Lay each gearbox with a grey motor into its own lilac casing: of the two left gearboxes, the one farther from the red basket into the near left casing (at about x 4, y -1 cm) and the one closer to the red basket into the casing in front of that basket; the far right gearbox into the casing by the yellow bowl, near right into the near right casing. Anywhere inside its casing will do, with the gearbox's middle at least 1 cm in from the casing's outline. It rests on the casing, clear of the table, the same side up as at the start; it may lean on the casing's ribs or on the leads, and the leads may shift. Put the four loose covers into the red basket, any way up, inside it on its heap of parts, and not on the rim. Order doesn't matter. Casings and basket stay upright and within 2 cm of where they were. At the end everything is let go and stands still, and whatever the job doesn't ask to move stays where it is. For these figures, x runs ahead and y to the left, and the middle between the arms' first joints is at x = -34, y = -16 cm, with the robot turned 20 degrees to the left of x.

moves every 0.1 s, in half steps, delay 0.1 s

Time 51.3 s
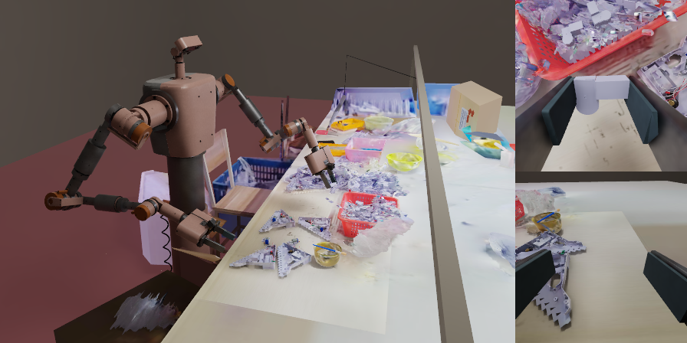C521 R476696594588535468465501406078e329672635 L584693716542587474433511426040e526661805

L595524474e524462460
L596520476e523458458
L591518482e521456458
L587516488e519456459
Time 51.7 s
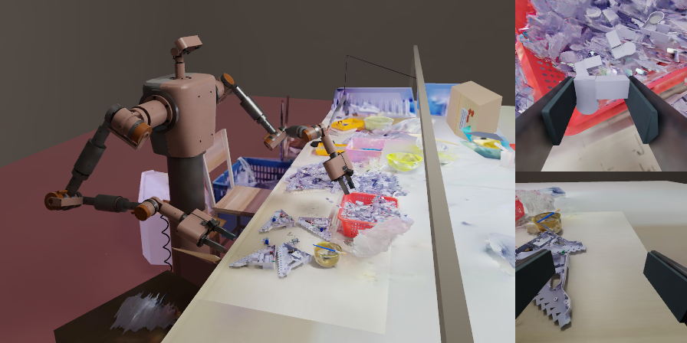C521 R476696594588535468465501406078e329672635 L606698709542587474433511427040e531653796

L578514493e517460464
L563514497e513464470
L551512501498496501490e510470475
L537506502e507478483
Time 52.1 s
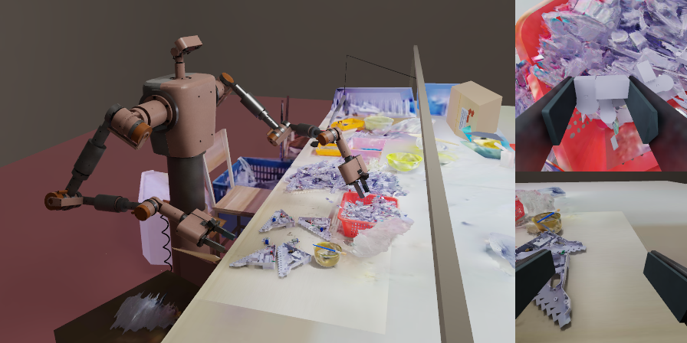C521 R476696594588535468465501406078e329672635 L618700708542587474434510426040e533646790

L522504503e505488490
L509500501e501494497
hold
hold
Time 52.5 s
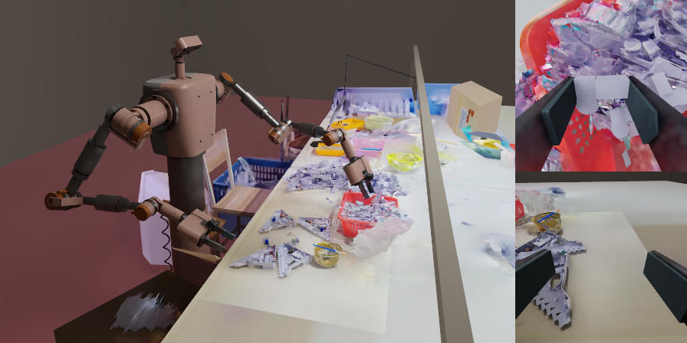C521 R476696594588535468465501406078e329672635 L622701709542587474434510425040e534643788

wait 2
L503512497
L507524495
L505522496
L502522499
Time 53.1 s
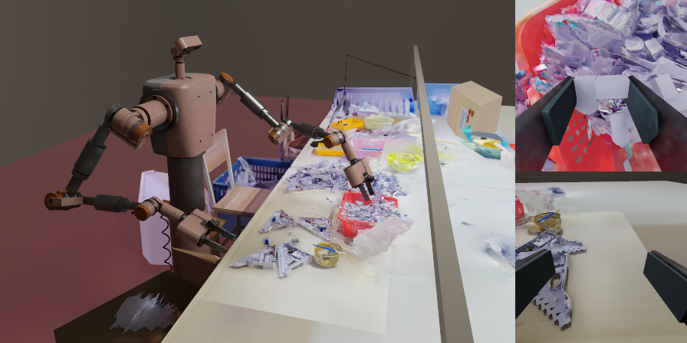C521 R476696594588535468465501406078e329672635 L623704708542587474434509425040e534643787

L500526500
L500520500
L500514500e506494506
L500506500500500500515e507492508
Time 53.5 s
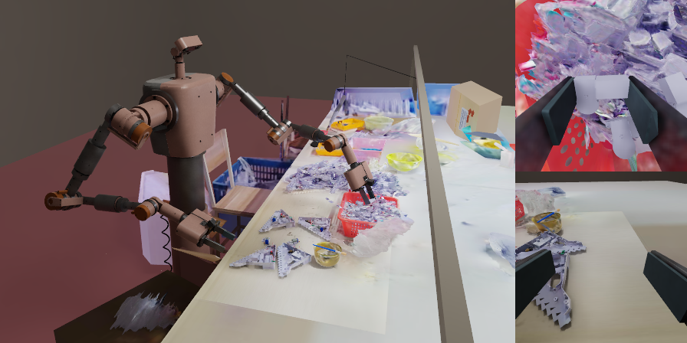C521 R476696594588535468465501406078e329672635 L623708708542587474434509425040e534643786

L501502502500500500515
L500500500500500500506
hold
hold
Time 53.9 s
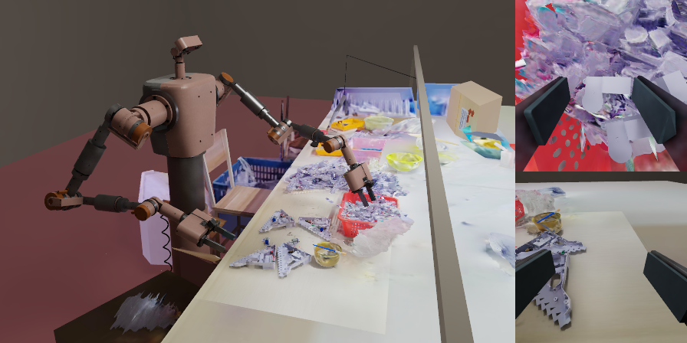C521 R476696594588535468465501406078e329672635 L623709707542587473434509425055e534642786

hold
L497474503
L493446505
L481430511
L469426520
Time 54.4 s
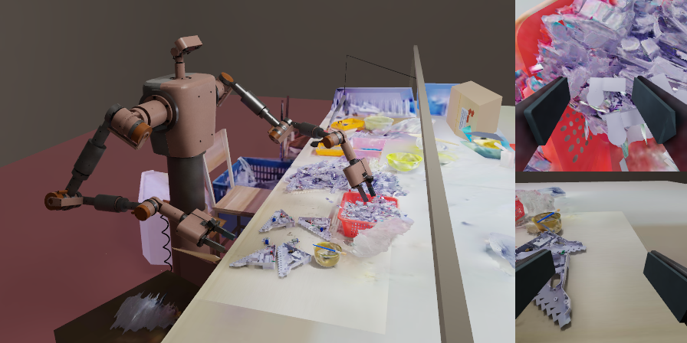C521 R476696594588535468465501406078e329672635 L622701708542587473434509425055e535642789

L462440524
L460454525
L476478515
L493494505
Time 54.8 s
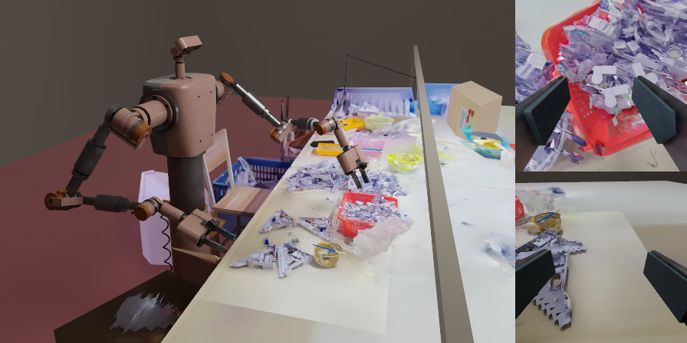C521 R476696594588535468465501406078e329672635 L615689712542586473434509425055e536644797

hold
hold
hold
R518502508495488508466
R537504514490476519465
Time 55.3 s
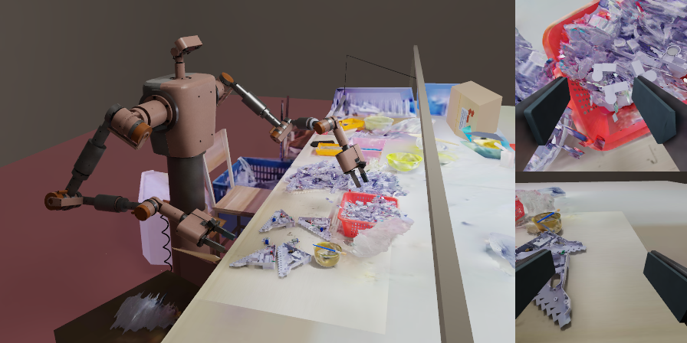C521 R476696595588536469467500406069e330673633 L614689713542587473434509425055e536644798

R539502520486472520485
R537498525486472520500
R532502531488472519500
R533500533488472519500
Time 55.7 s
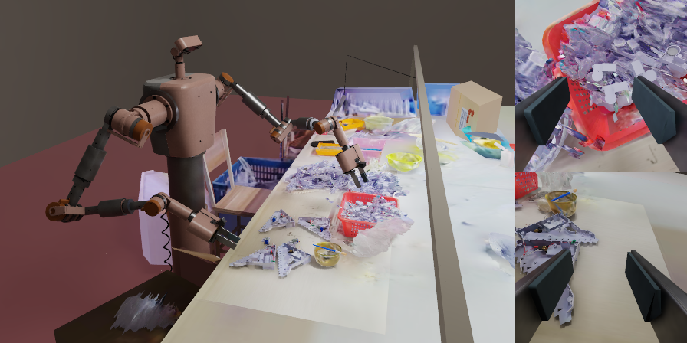C521 R483698599586548482486488402046e338677615 L614689713542587473434509425055e536644798

R532502535486472520500e567520439
R531500538486472520500e573522450
R530500542488474519500
R530500542488472519500
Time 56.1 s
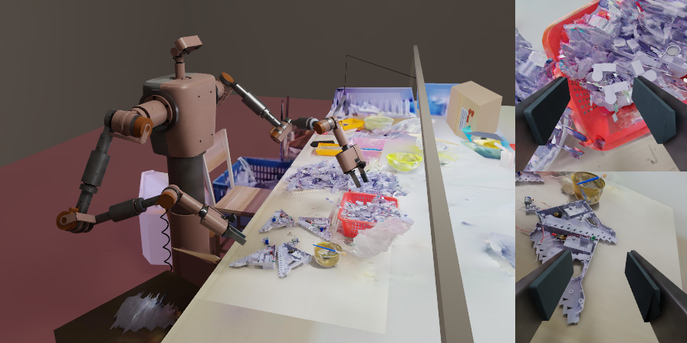C521 R489699607580560494509478403045e352680602 L614689713542587473434509425055e536644798

R529502545488472519500
R529502545488472519500
R526502548488472519500
R526502548488474519500
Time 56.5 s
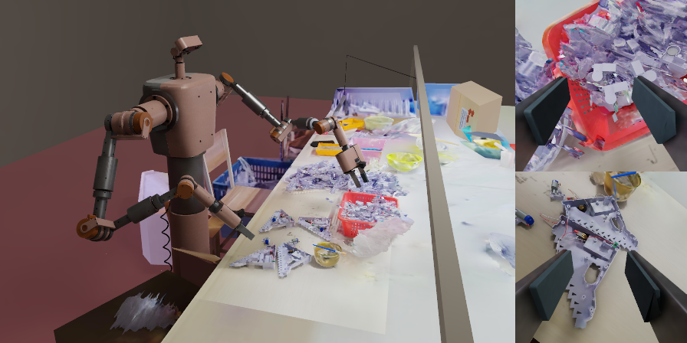C521 R495700618569572505536472411045e374684594 L614689713542587473434509425055e536644798

R527504550488474519500
R527506552488472519500
R523506551489472521500
R521508552489472521500
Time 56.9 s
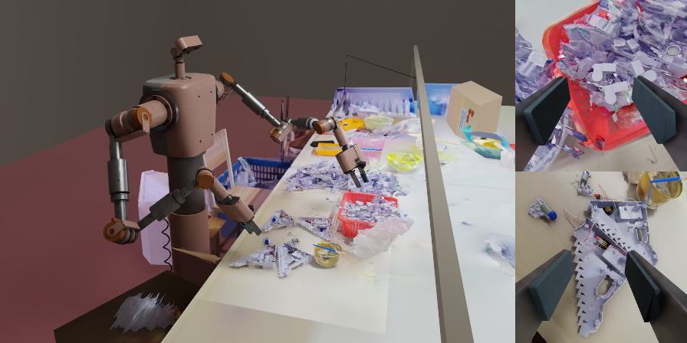C521 R499702627557582509554471421045e392685593 L614689713542587473434509425055e536644798

R522508549488472519500
R520510550488472519500
R518512551489472521500
R518514549489474521500
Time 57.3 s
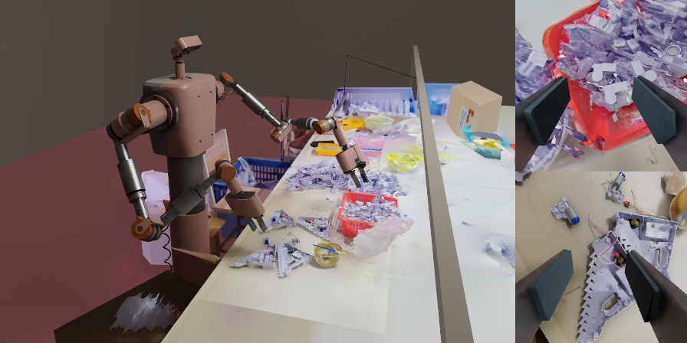C521 R503704637541590512574475437045e412683595 L614689713542587473434509425055e536644798

R517516547488474519500
R514518546488472519500
R512518545487472522500
R511518541489474521500
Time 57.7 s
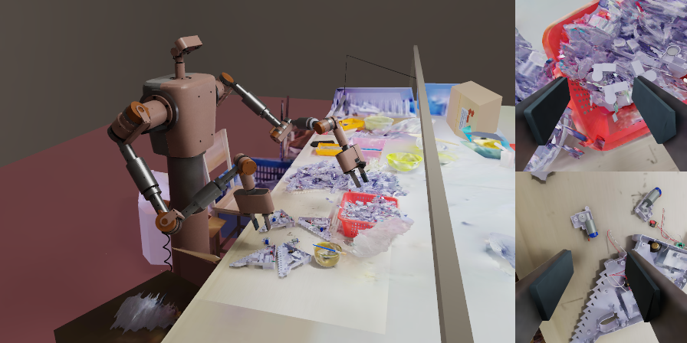C521 R506708646525596510588482456045e428679600 L614689713542587473434509425055e536644798

R507512525493484511500
R505510519493486511500
R505512519492484513500
R506512521493486511500
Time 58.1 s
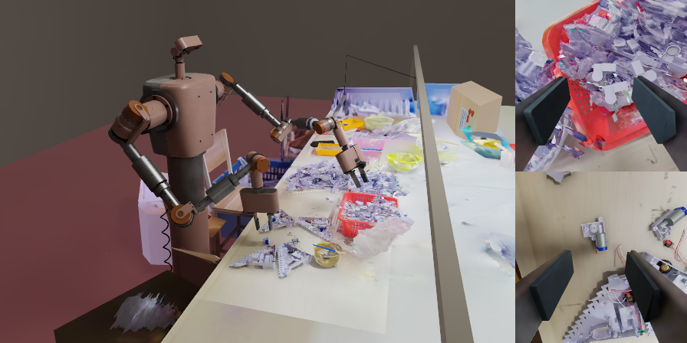C521 R507711652513599507595490469045e438676604 L614689713542587473434509425055e536644798

R504508516495490508500
R502508510496490506500
R502508510496490508500
R500508513495490508500
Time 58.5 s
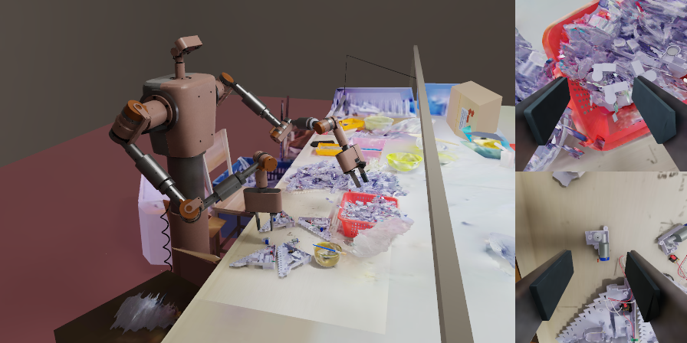C521 R508713655507600504597494478045e443673608 L614689713542587473434509425055e536644798

R502508512495490508500
R502508512495490508500
R501506508498494505500
R499502504
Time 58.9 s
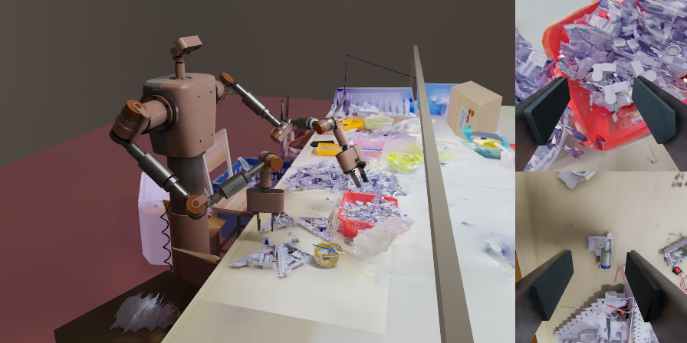C521 R508715657501600500599499485045e447671610 L614689713542587473434509425055e536644798

hold
hold
hold
R502514487500500500480
R504528475500500500480
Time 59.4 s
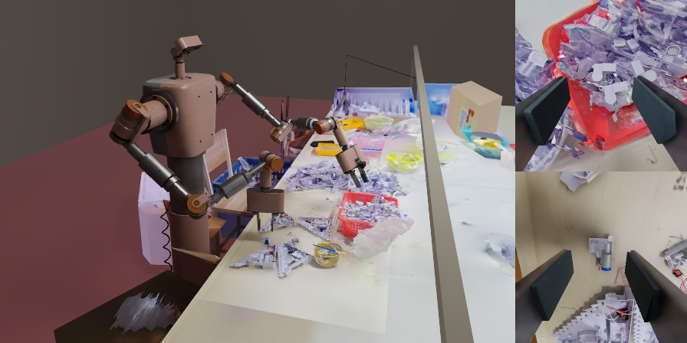C521 R508715657500600501599500485039e447671611 L614689713542587473434509425055e536644798

R506534468498502501493
R504536469
R502534482
R500534494
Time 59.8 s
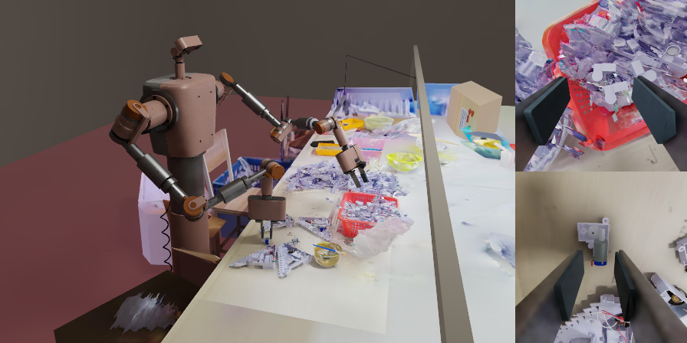C521 R509722652500600500599500485026e445672608 L614689713542587473434509425055e536644798

R499524498
R500514500
R500506500500502500480
R500502500500502500480
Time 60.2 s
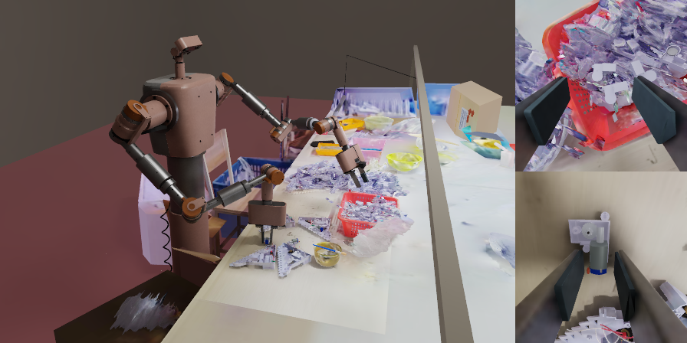C521 R509726651500600500599500485011e443673608 L614689713542587473434509425055e536644798

hold
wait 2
R497474499
R499444498
R497434492502510499490
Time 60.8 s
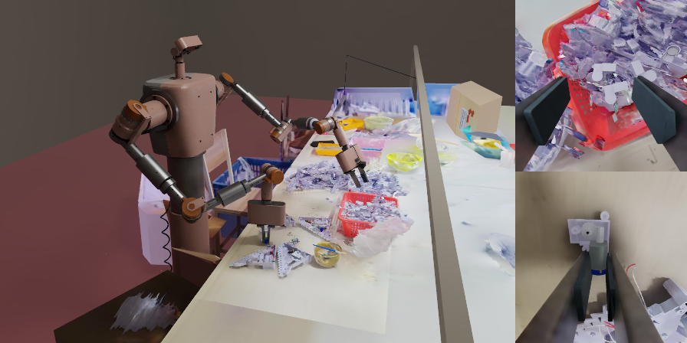C521 R508724651499600499599501484011e444673608 L614689713542587473434509425055e536644798

R497434486501522497490
R499462492499514498490
R501488497
hold
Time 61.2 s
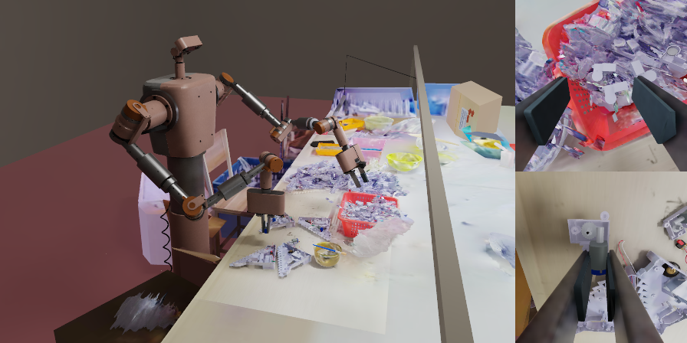C521 R508713649500600500597500474011e446671607 L614689713542587473434509425055e536644798

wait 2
R496500489502508499490e492504496
R487500458503534501490e472516487
R473502418503562501490e449528478
R458502390502580499490e432534469
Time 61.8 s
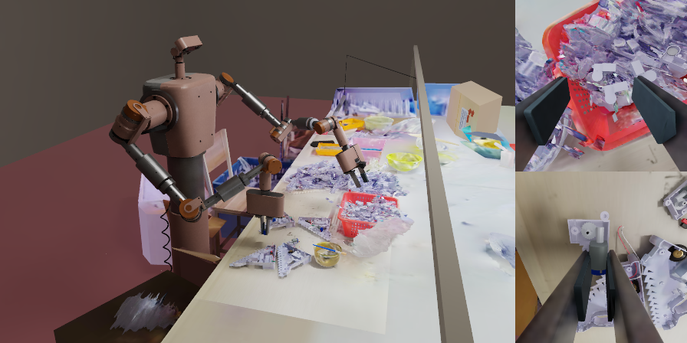C521 R506713643500600501591500458011e442673605 L614689713542587473434509425055e536644798

R449504378500584500490e425532468
R450504391498572501490e435526474
R463502426498548501490e456516484
R484500468500518500490e482506492
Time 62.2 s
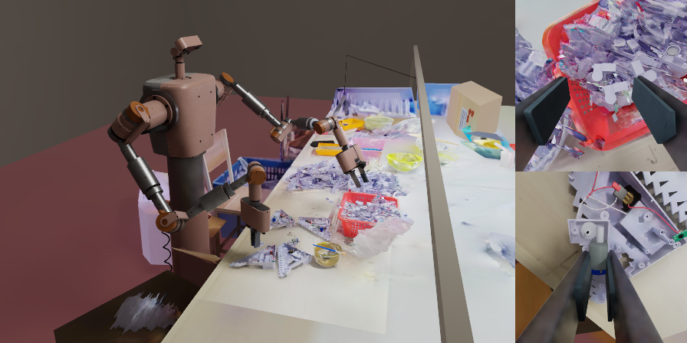C521 R496714619500600499552499414011e429679600 L614689713542587473434509425055e536644798

R497500492
hold
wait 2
R501516502
R499532503
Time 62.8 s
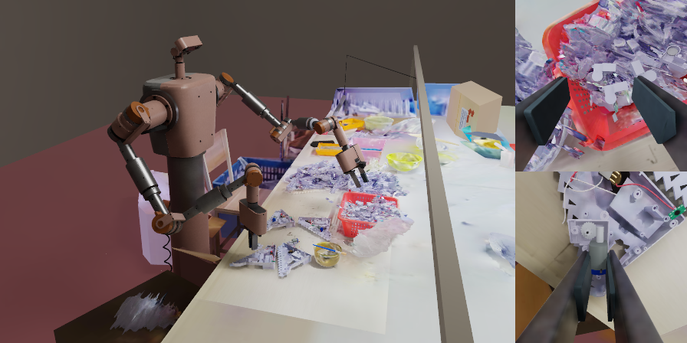C521 R496714619501600500551500414011e427680599 L614689713542587473434509425055e536644798

R499538503
R498538501
R498526501
R498514501
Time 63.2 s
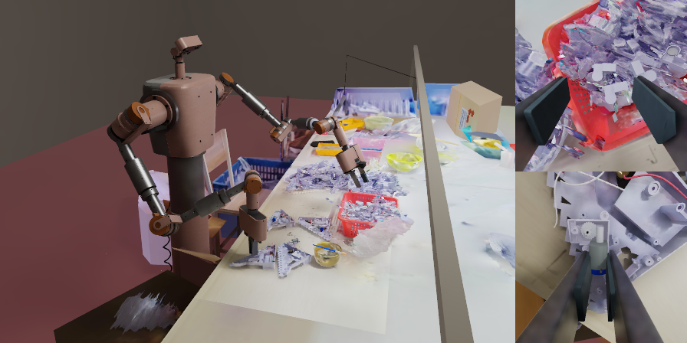C521 R496721619501600500551500414011e424681600 L614689713542587473434509425055e536644798

R500506500500500500514
R500502500500500500512
hold
hold
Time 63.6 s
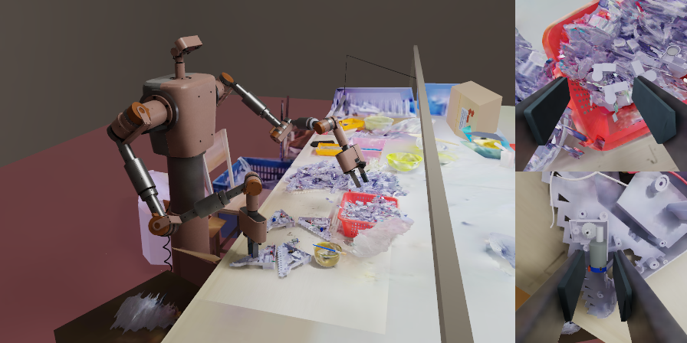C521 R496722619501600500551500414023e424681600 L614689713542587473434509425055e536644798

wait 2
R502476499
R503454501
R506446506500510500505
R512446509500522500505
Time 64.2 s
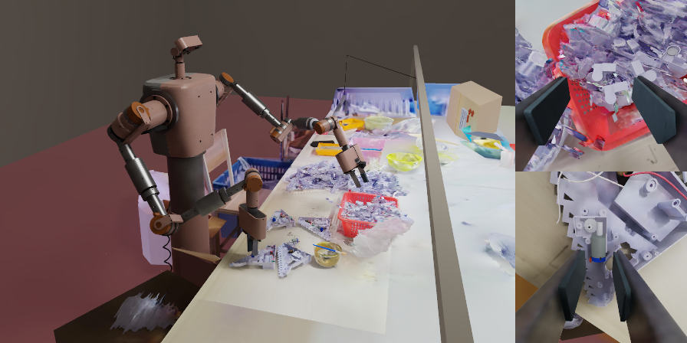C521 R496717619500600500549500413024e426680600 L614689713542587473434509425055e536644798

R510468505500514500500
R505490502
hold
hold
